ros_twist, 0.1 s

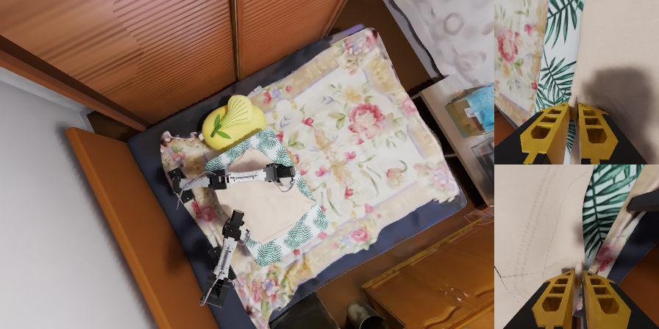R 180 -82 298, 2 1 -100, -94 -35 -2, 10. L 565 36 299, 39 -17 -91, -89 -33 -32, 9. Camera 354 103 1542, 4 6 -100, 88 -47 0

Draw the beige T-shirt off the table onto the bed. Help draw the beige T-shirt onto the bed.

right_twist: {linear: {x: -0.008, y: -0.001, z: 0.011}, angular: {x: 0.00, y: 0.00, z: 0.00}}
right_gripper: {position: 0.000}
left_twist: {linear: {x: 0.000, y: 0.000, z: 0.000}, angular: {x: -0.03, y: 0.01, z: 0.04}}
left_gripper: {position: 0.000}
